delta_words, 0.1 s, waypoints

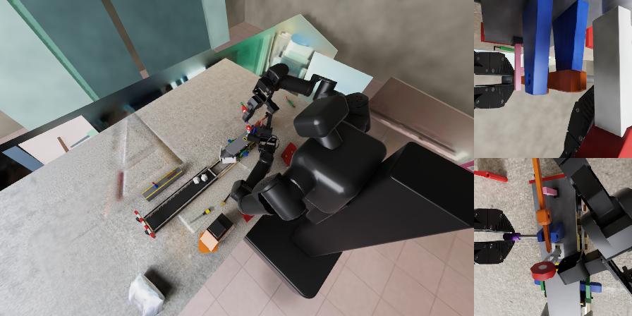R 47 851 801, -37 93 1, -68 -26 -68, 13. L 204 863 839, 23 -1 97, 0 -100 -1, 12. Camera 996, -1 85 52, 100 1 0

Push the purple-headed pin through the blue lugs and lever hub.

R right 0 tipaway 0 close 13 L right 2 down 1 near 6 cw 2 close 12
